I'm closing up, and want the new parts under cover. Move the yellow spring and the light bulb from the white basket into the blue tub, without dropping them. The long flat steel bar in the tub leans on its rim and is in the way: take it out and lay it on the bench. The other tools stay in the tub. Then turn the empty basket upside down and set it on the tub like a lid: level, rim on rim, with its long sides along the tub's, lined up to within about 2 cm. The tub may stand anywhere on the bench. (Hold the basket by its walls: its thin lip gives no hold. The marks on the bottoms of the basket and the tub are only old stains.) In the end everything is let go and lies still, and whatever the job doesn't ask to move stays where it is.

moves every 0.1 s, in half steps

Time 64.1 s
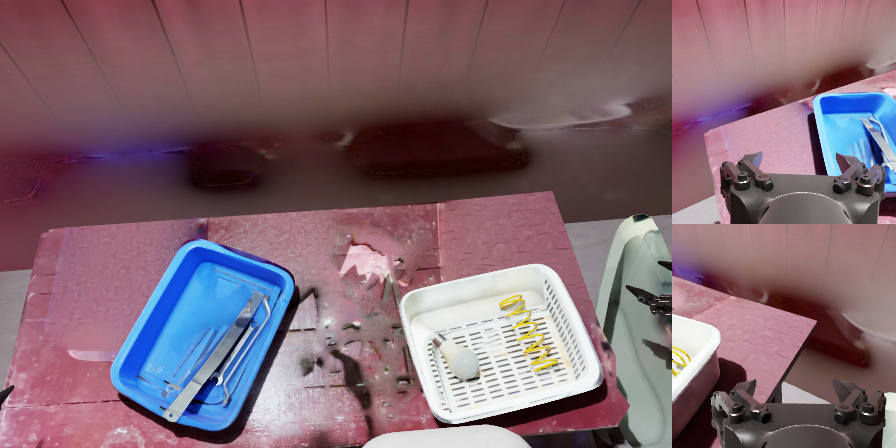C562 R642748353456560567584499555090e644722218 L363708297534558574591500458089e388699177

R489500492500504500460 L525512506500500500466
R480498485498506500460 L551526511498500500466
R463496475498510500468 L592546519496504497476e525488467
R454498467498514500487e480504443 L616556524496504497493e529480464
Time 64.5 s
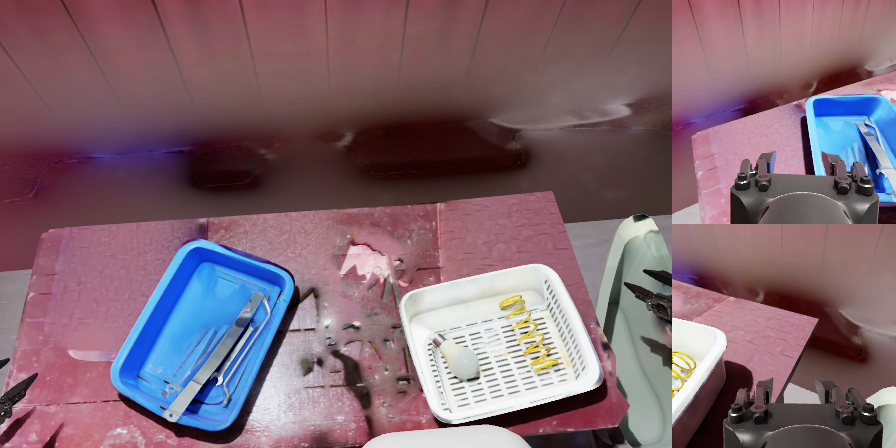C562 R639747351460561568586500551051e643724215 L371712299535557575591500458057e390699174

R437498457496518499500e485442409 L632570523492504499500
R431504446492520499500 L638568526494506499500
R426514437488518496500 L640566526496506497500e514488486
R430516438490520497500 L638564526494506497500e507474491
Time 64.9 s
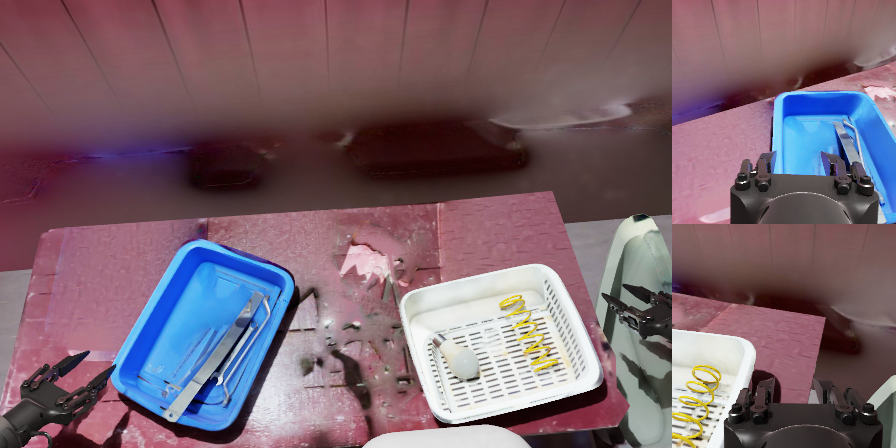C562 R625745343471562573593501536048e638709196 L399726306536559572590497457056e394698170

R437512443492518499500 L634570521492506499500
R441508447492516499500e471426445 L636568523494506497500
R453504459494514497500e475436460 L626558520496506497500e481478522
R457506464494510497500 L613550516496506497500e473466531
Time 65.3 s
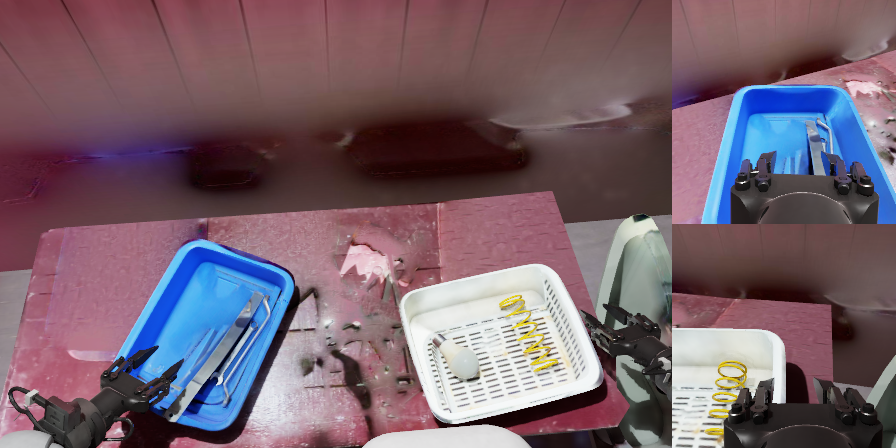C562 R615746335479564574597502526048e634697187 L421737311538560570590495456056e392695172

R467504473496508499500 L585542510494504499500
R473498480498508500500e486460484 L570532508496504497500
R486498488e491460491 L536516503
R495506489 L516506498
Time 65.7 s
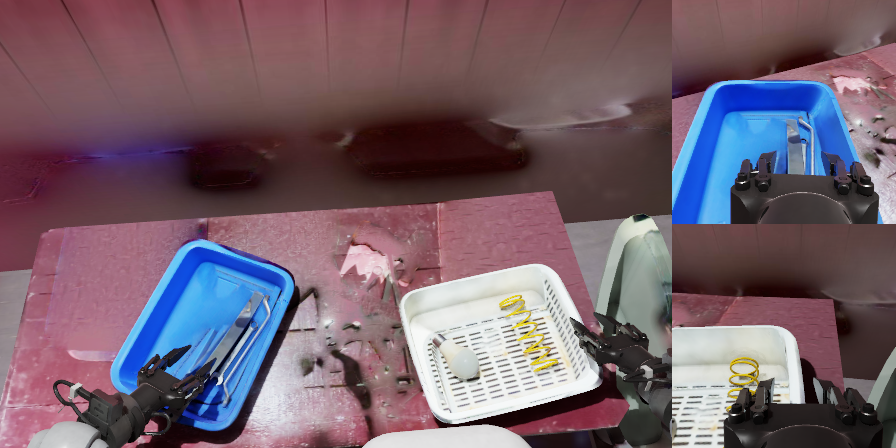C562 R609746331483565574598502520048e631692183 L433744313539562568589493455056e388693177

R501502496
hold
hold
R499512504 L505516505
R497524508 L508534511
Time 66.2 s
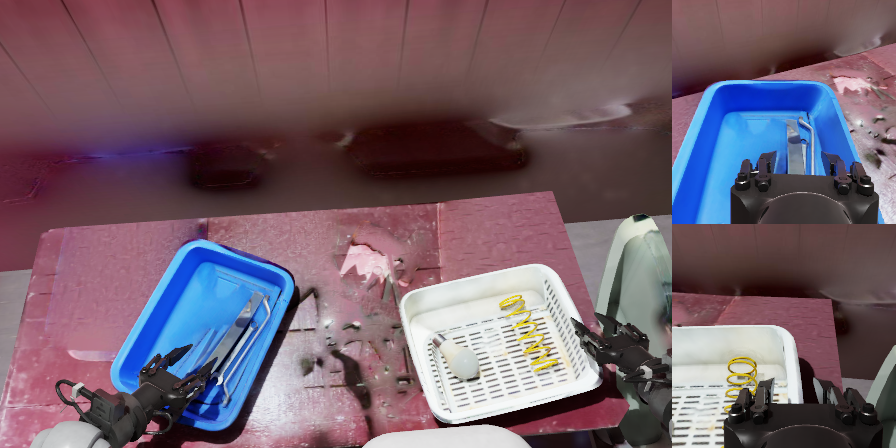C562 R610747331484565574598502520048e631691184 L434745314540561568589493455056e387693178

R492540511e516456527 L514558518
R490550515e521444535 L515572522
R491558507494498501500 L515572520
R491550507 L512562516
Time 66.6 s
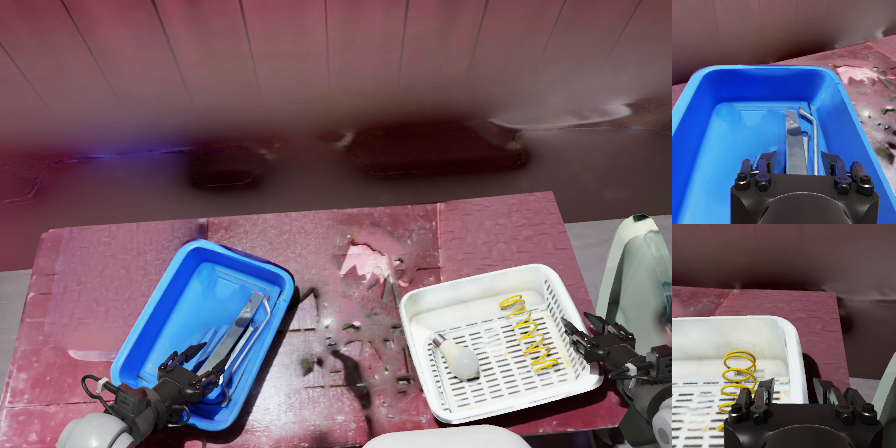C562 R608755334483565574598502520048e634684189 L437758319540561568589493454056e382692186

R495534509e516474531 L507546511e484518530
R495526507e512468528 L505534509e489522521
R498520500496498499460 L501516508500500502460
R498508500498500500460 L499506504500500502460
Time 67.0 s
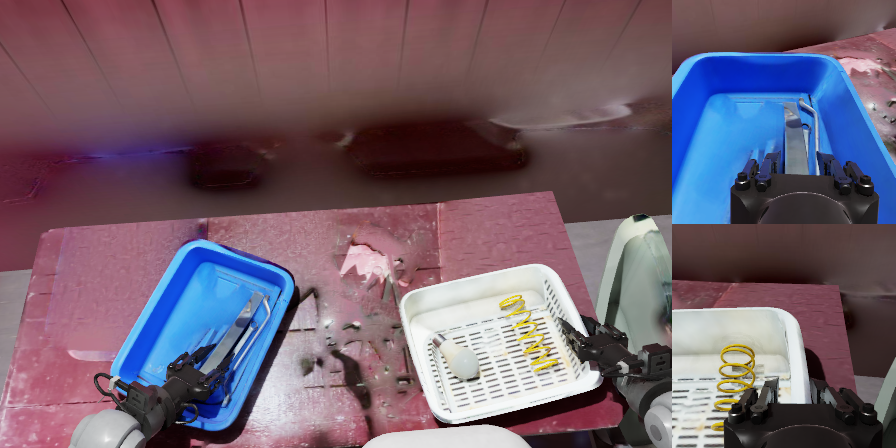C562 R608759335483566573598503520028e636681193 L438764320540562568589493454036e380695190

R500502502500500500463 L498500502500500500460
R500500500500500500482 L498500500500500500473
R498500500500500500491 L498500502500500500474
R498502500500500500491 L498500502500500500474
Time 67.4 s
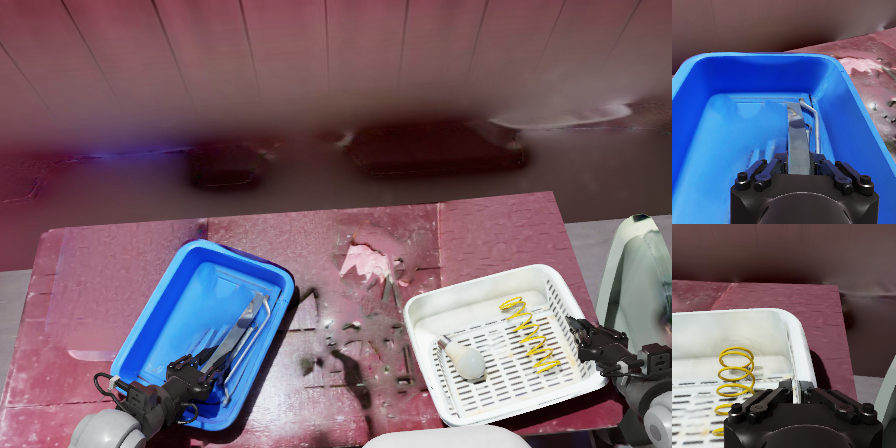C562 R608759335483566573598502520009e636681193 L438764320540562568589493454027e380695190

R498502500500498500491
hold
hold
hold
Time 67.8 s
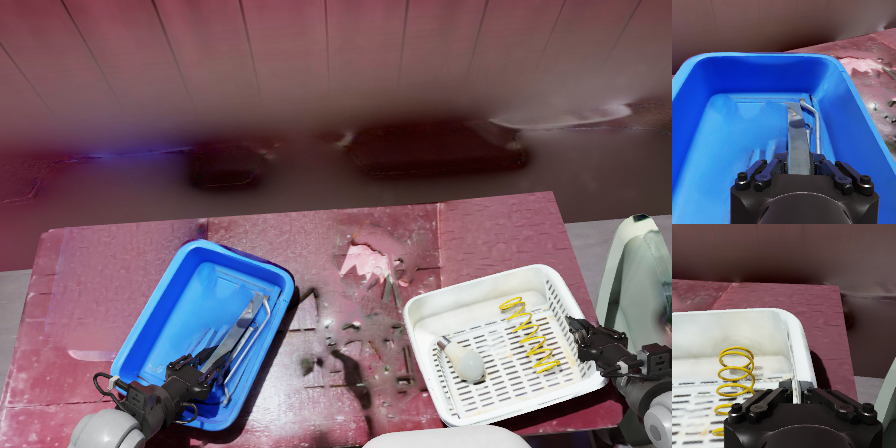C562 R608759335483566573598502521009e636680193 L438764320540562568589493454027e380695190

hold
hold
hold
R499500506 L498474502502498498490
R498500512500496500491 L496446501507498497490
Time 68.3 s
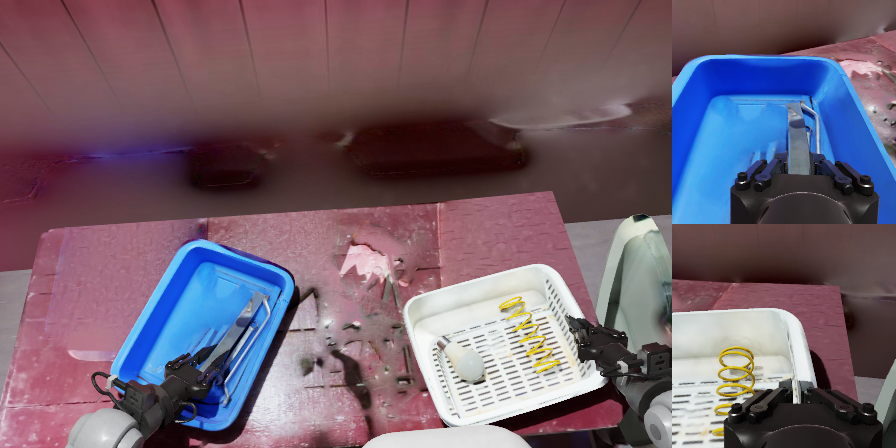C562 R608759336483566573598502521009e636681193 L438762320540562568589492455027e380695190

R492498527500488500491 L485404506513496496490
R490498541500482500491e529494555 L478378511517494494490
R484498558500474500491e537498578 L439388530519494495490
R478498570500468500491 L407412543519494495490
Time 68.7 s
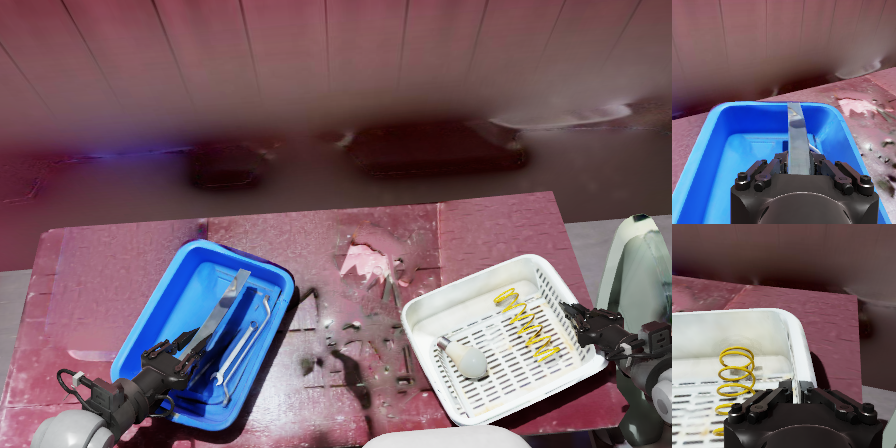C562 R606759344472566570593502535009e642681205 L431740324541551575589493456027e384698182

R470498587500460500491 L371458558515492494490e490488515
R462498596500456500491 L362490563511492495490e479484533
R455498601500456500491 L356516562507492497490
R449498600502454500491 L358516563508494497490
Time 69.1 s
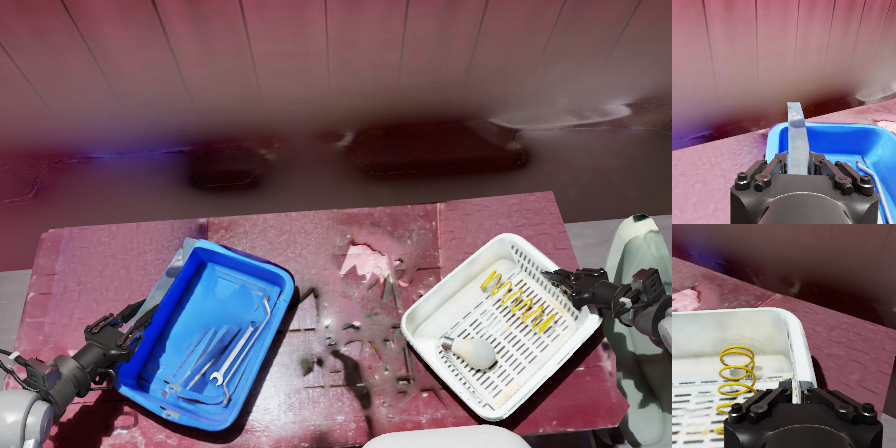C562 R599759361452567558578502562009e649689228 L406737336541543581590494458027e380697189

R444498595502454502491 L367548554507494497490
R440498593500454502491 L376574547507494497490
R435498588500454502491 L413612526
R431498585502454502491 L442630512
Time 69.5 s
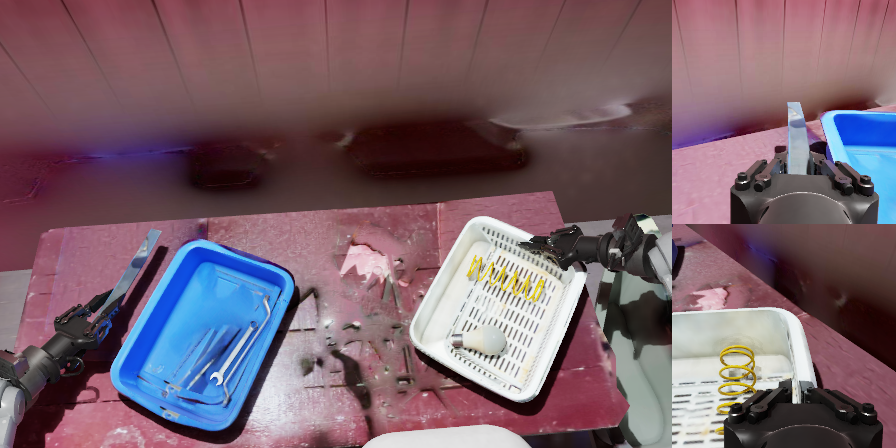C562 R589759377436567538553502585009e648700256 L386752345540538584591494459027e375696200

R428498579502454502491 L470624498
R429498575502456502491 L478604495
R432498563500460502491 L486574496e492510527
R438500554500466500491 L490556497e495512520
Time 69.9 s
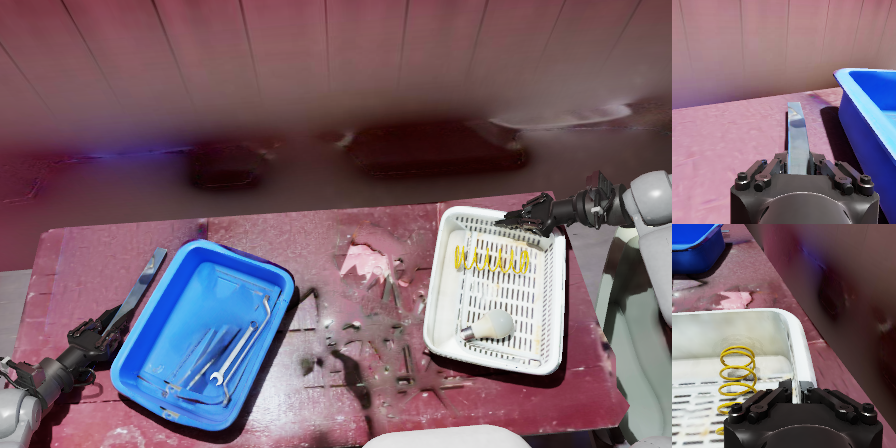C562 R578759388427566518525502597009e638706283 L383771344540539583591493460027e373697207

R450500541500474500491 L492526501
R457500532500478500491 L496510501
R471500520500486500491e460482551
R478502515500492500491e475478533
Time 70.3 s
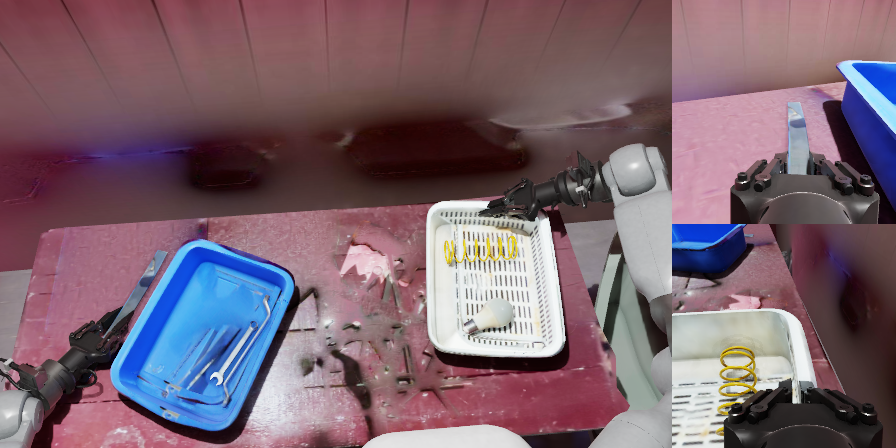C562 R571759393425565508512502599009e629705296 L382773344539539583591494460027e373697209

R493502507
R499502504
hold
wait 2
R500502500500500498537 L500500500500500500519
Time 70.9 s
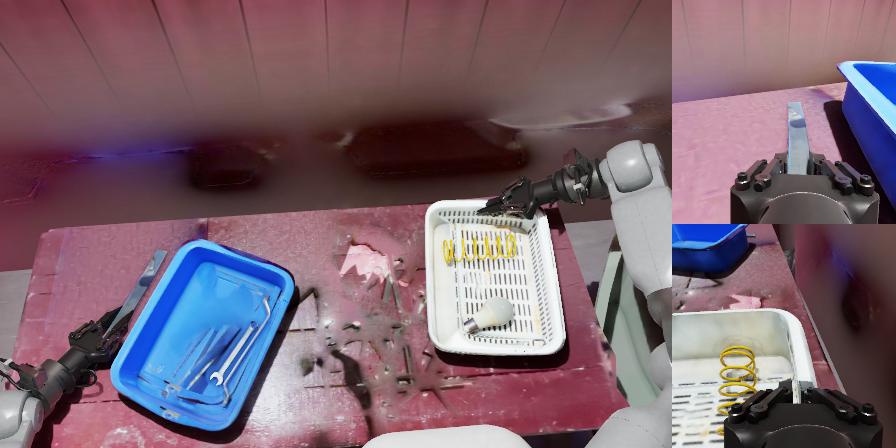C562 R570759394425566507511502599012e628704298 L382773344539539583591494460027e373697209

R500502500500500498537 L500500500500500500519
R498498502500500500531 L500500500500500500517
R498496502500500502512 L500500500500500500505
R498496502
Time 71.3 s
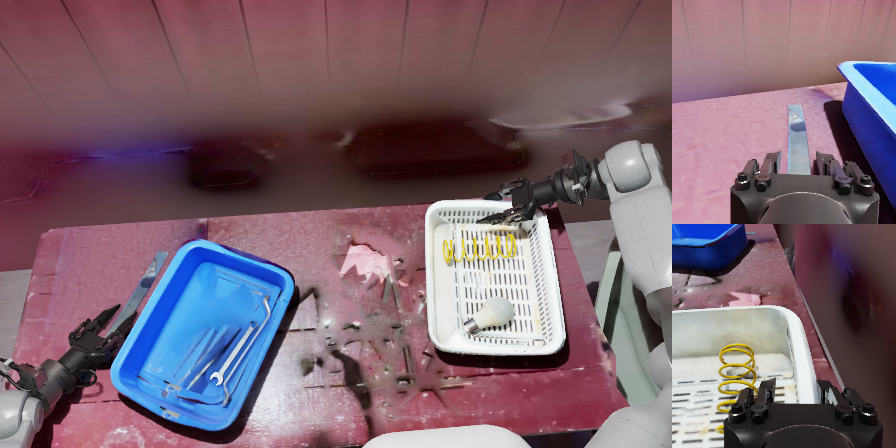C562 R570760394425566507511503599045e628704298 L382773344539539583591494460045e373697209

R498494502
R498494502
R498494502
R498486500502500500530 L501480496497510506500
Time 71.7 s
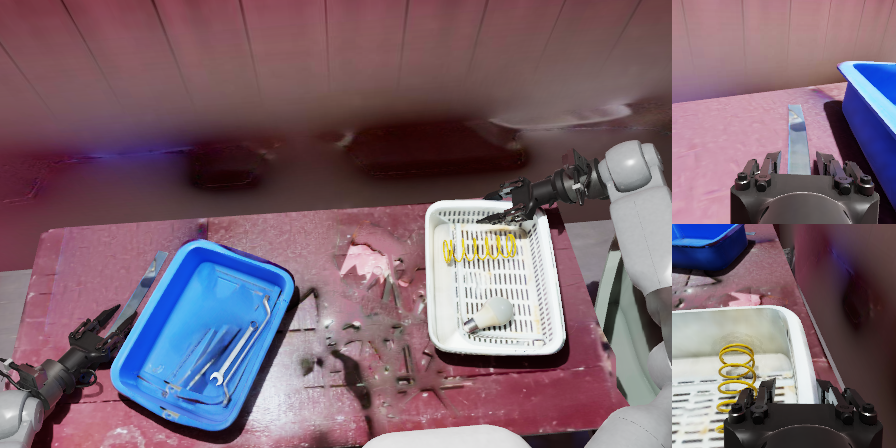C562 R570760394425566507511503599045e627704298 L382773344539539583591494460045e373697209

R498478500502500500530 L503462492496520512500
R500462500502500500522 L497458492495534518540
R502452500500500500506 L494474485491546523540
R506450489507498497500e519460482 L491482491490550529533
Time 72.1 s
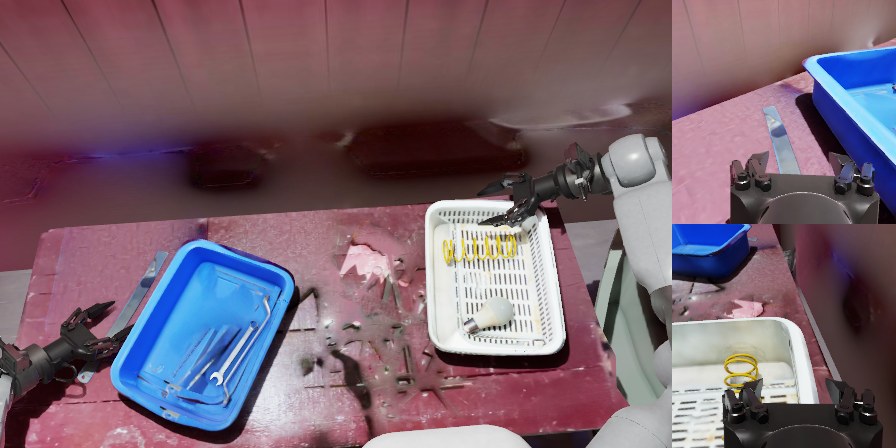C562 R570754393425566506510502599075e629701297 L384767341556551566575502434079e372698214

R515454478511496492500 L492484489490552529515
R521466463518492488500 L494486485490554529505
R523478455524490485500 L492488485490554529500
R523486449525490483500 L496490485490552527500
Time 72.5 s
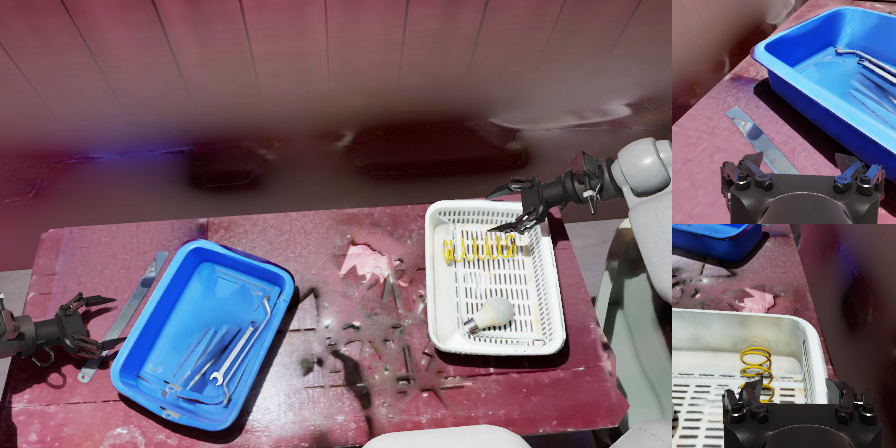C562 R573750386432572511504489599075e636696287 L385765337564568536542508409088e370697229

R525490451520492485500e542480429 L496492485490552527500
R520490456518492486500e535482438 L500494486488554529500
R520492460518492488500 L502494488488554529500
R515490466516494490500 L515500482490546525500
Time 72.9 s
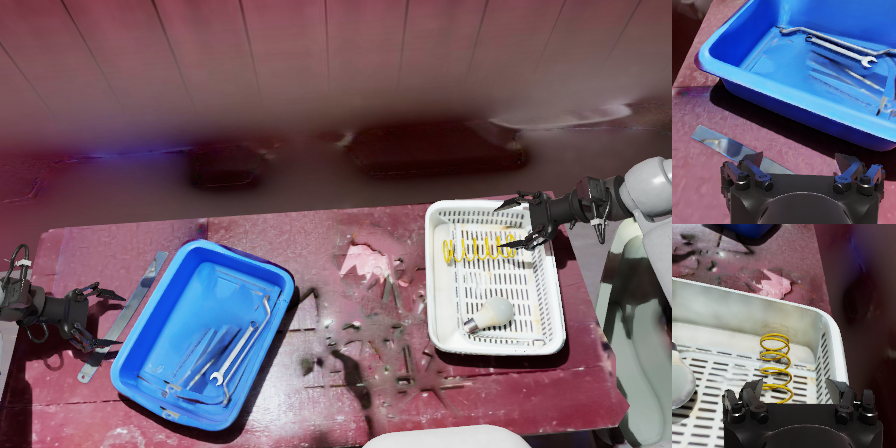C562 R577749378438577516497477597075e642694276 L386765334558581507504506400088e371692243

R514492470513496492500 L515512464490544525500e512428540
R509492477511496493500 L529520466492534517500
R509492481509496495500 L538528473492522513500
R505492491506498499500 L526520486497512506500
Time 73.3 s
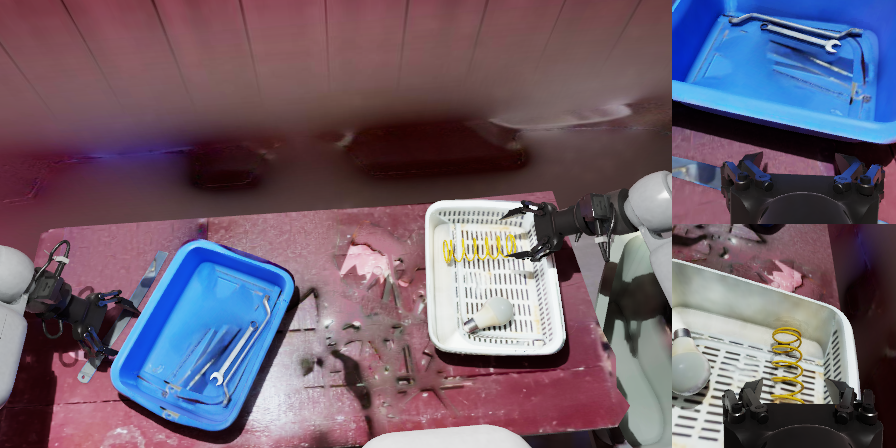C562 R579750373442579519493471595075e645694270 L392768329548587492483500401088e373683248

R502492498 L513506496
R502492502
R500492502
R500492502
R498492500
R498492500
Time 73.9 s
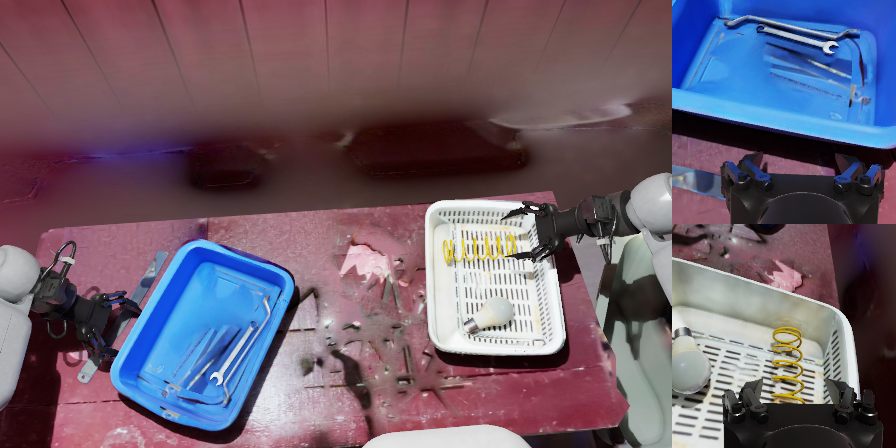C562 R579749373442579520493470595075e645695269 L392769329548587491482500402088e373683248

R500494502
R500494502
R500494502
R500494502
R500494502
R500494502
R500494502
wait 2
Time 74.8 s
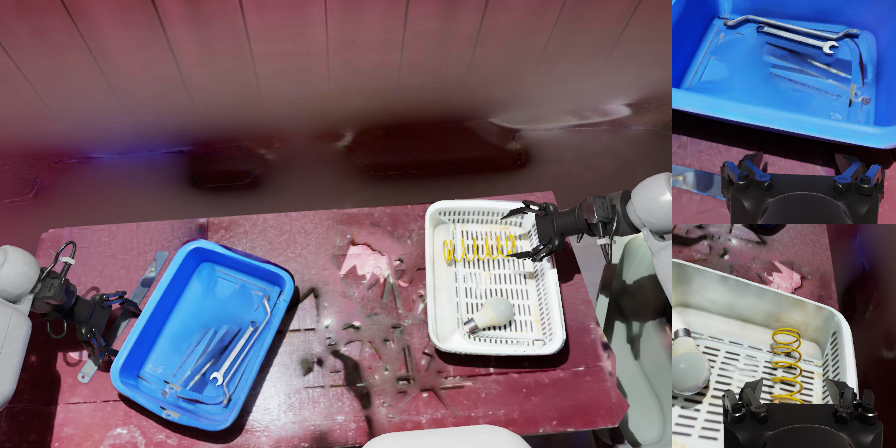C562 R579749373441578520493470595075e645695269 L392769329548587491482500402088e373683248

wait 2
R498506500 L507500495
R496512501 L513500492
R492520501 L529498484500498500500
R488528498 L537498479
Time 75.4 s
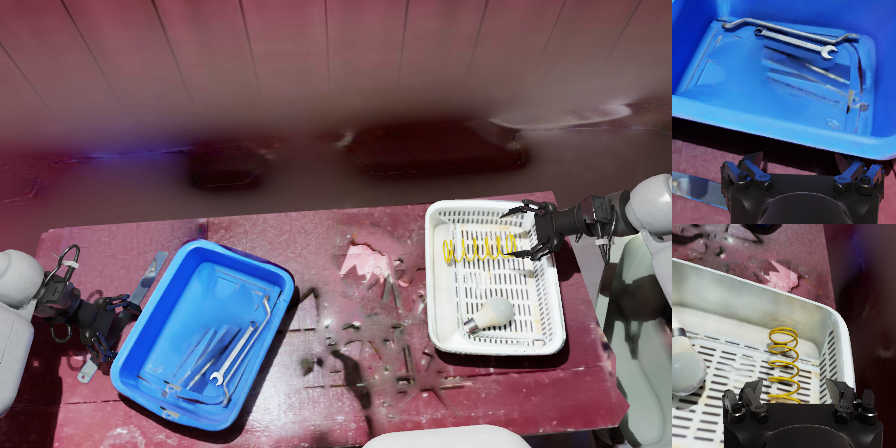C562 R579750375441578522494469595075e645695269 L395769326548587492483500401088e372684245

R484534498 L548498473499494496500e495496467
R482540499 L555500469499490494500e493500461
R480544499 L562500464499488494500
R478546499496500497500 L568500465499488494500
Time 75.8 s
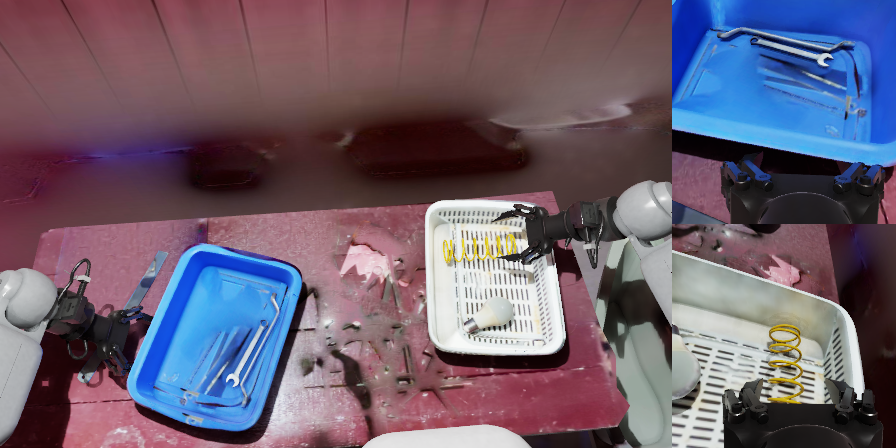C562 R576756375441578522494469595075e645695270 L406769320552586495492500400088e371687236

R478544499 L577498469499490492500
R480542499 L581498469499488492500
R484540498 L583498471501488492500
R484538498 L585498474501488492500
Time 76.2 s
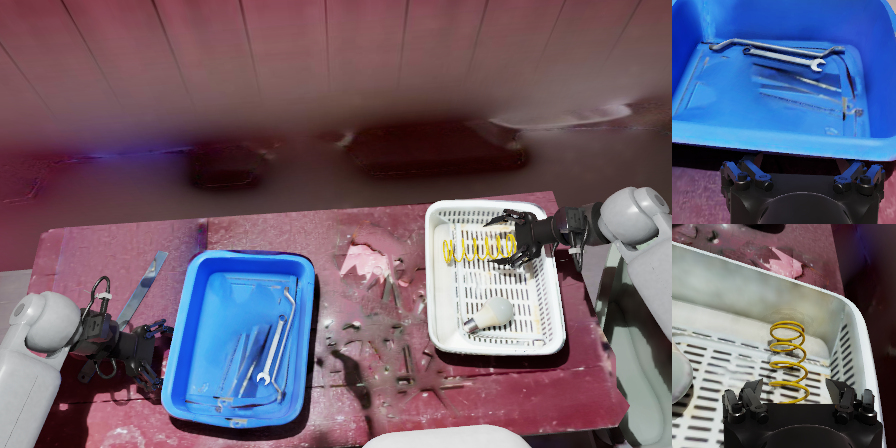C562 R573762376442578522494470595075e644696272 L421769315556583501502499400088e370694227

R484534498 L582498479501488492500
R486530496 L579498483501490492500
R488526496 L566496487501492494500
R488524496 L556496488501494494500
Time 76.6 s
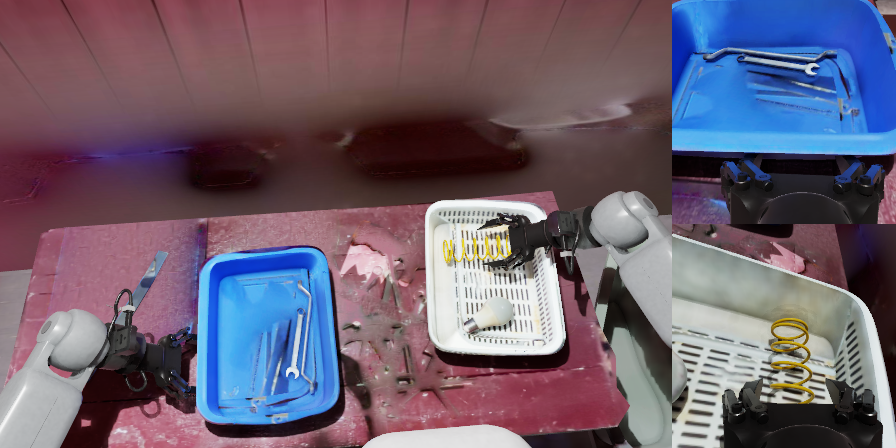C562 R571766377442578521494470595075e644697273 L434769312560580506510500401088e370698222

R490520497 L542498492501494496500
R490518497 L531498494
R494514497500500500460 L519498497
R497510495500500500460 L508500497
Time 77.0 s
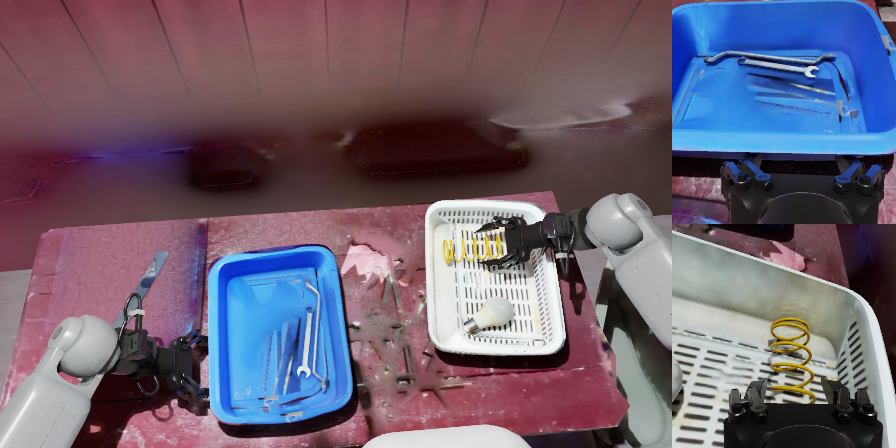C562 R570768377442578522494469595058e644697274 L439768312561579508513500401088e370699221

R497508493498500500460 L505502497
R499508496498500500460 L503500496
R499508496498500500460 L502500498
R499508496498500500460
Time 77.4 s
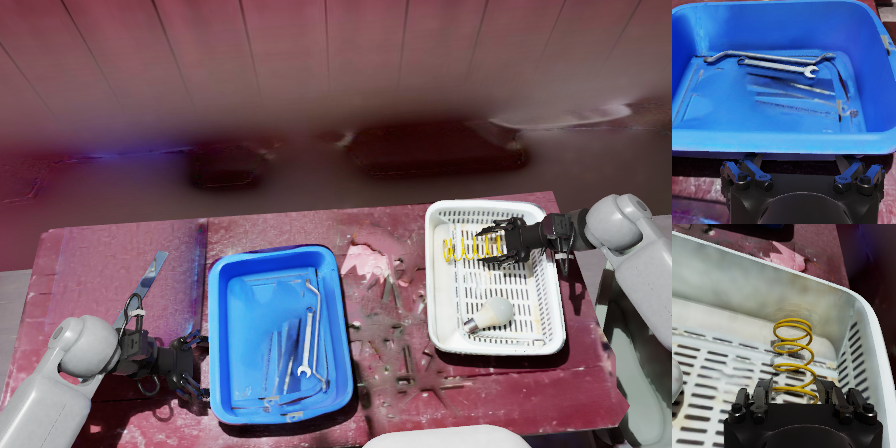C562 R570768377442578522495469595052e644697274 L439768312561579507513500401088e370699221

R499508496
R499508496
R499508494
R499506496
R501506496
R501506496
R501506496
R501506496
R499506496
R499506496
R497478495 L490492499
R493452495 L480484497
R478402495 L461464503
R467360501506498501490 L450452509
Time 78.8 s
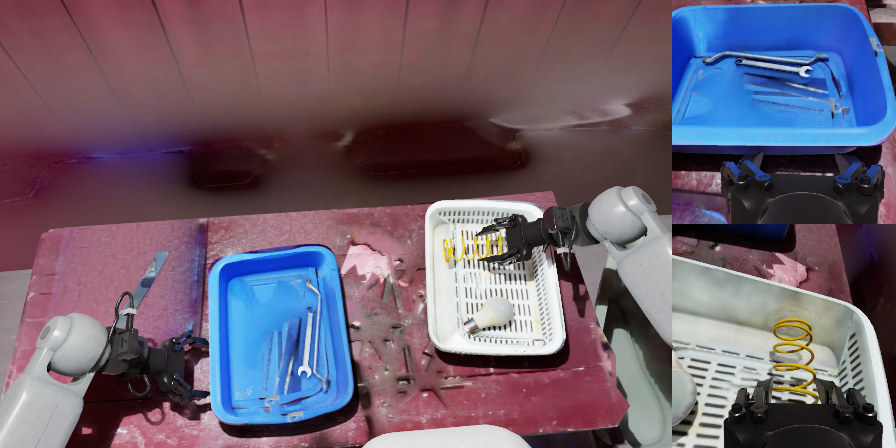C562 R568759374443580519495473596052e643695274 L435764310561579506511498401088e371700220

R426366492506496501490 L456436528
R392390481504496501490 L464428541
R360436464500494502490 L473430545
R352466461500494502490 L480440542
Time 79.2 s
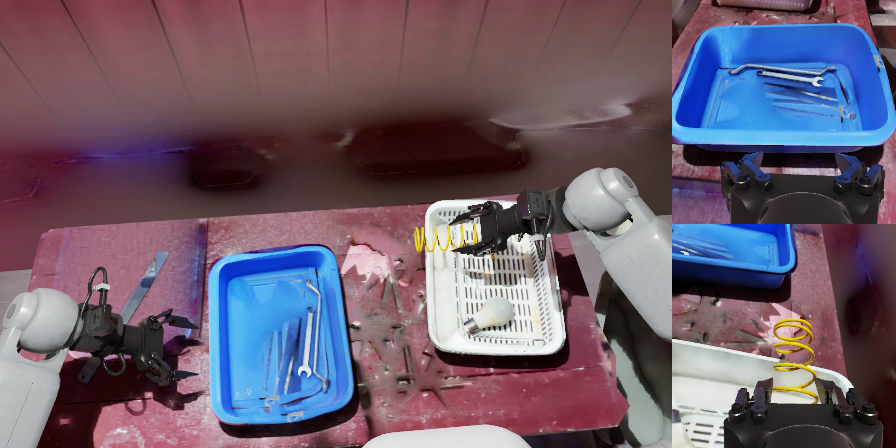C562 R548743369442580518495474597052e641692279 L429751317561579507512499401088e370696224

R351488457498492500490 L485452534
R349488454498492500490e459470563 L486458530
R347490454498492500490e450466570 L489470523
R351490455496492497490 L492476517502500498500
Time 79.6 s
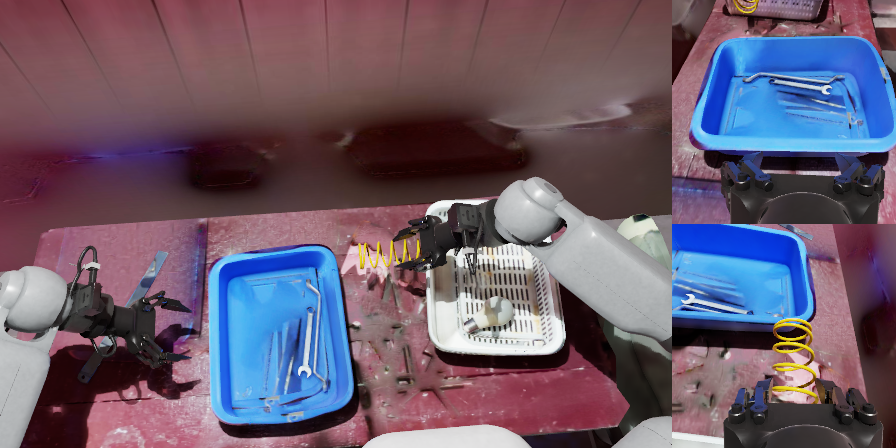C562 R520743361442580514493478597052e633687291 L428743322561579507512499401088e370690229

R349490454496492499490 L493488509
R347490454498492500490 L493494505
R347494450498492500490e412428568 L498498502
R349494450498492500490e396402562
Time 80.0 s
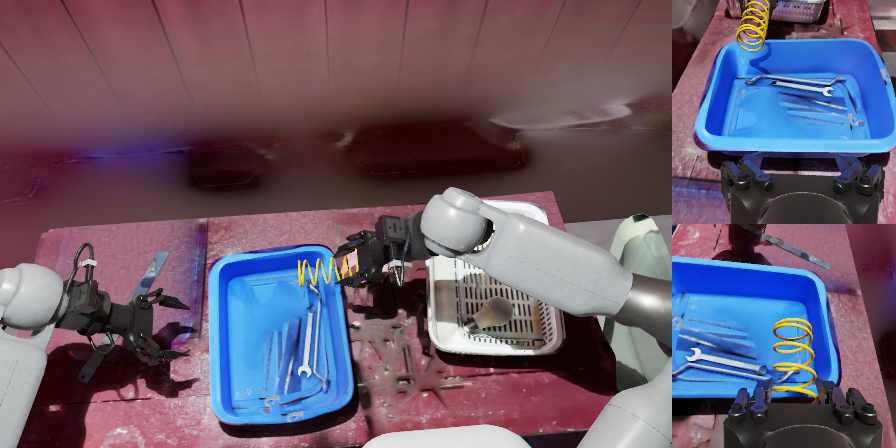C562 R490743352441580509491483598052e618680305 L427742323562578507512500401088e370690229

R357502457499494496490
R358514460499494496490
R380554463498494498490
R404590468e409502542
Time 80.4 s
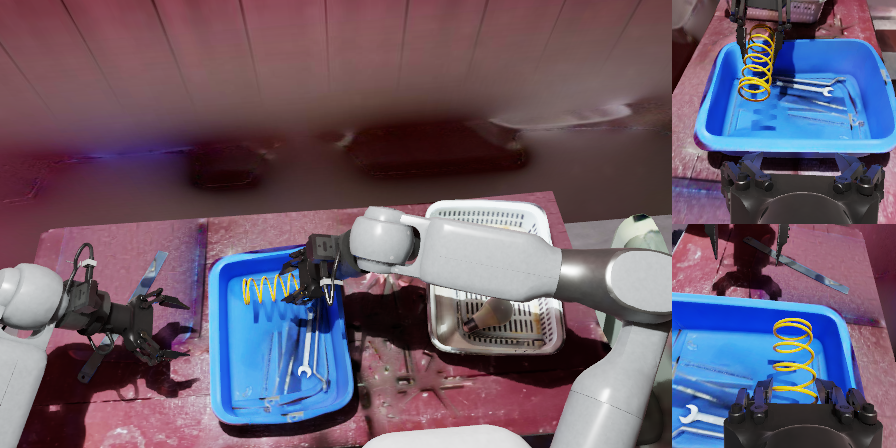C562 R465749345442581507489484598052e598673316 L427742323562578507512500401088e370690229

R441606475e435506529
R470598484
R485570494
R488550496e473490506
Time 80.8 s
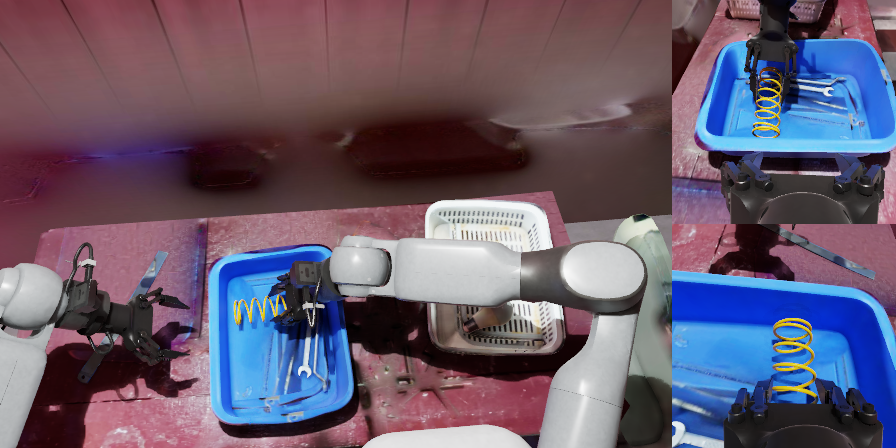C562 R460766343443582505488485598052e590676320 L427742323562578507512500401088e370690229

R490520499e480478501
R501506504
R501502504
R502502502
R502502502
R504502503
R503502505
R503502505
R502502502
R502502502
R504502503
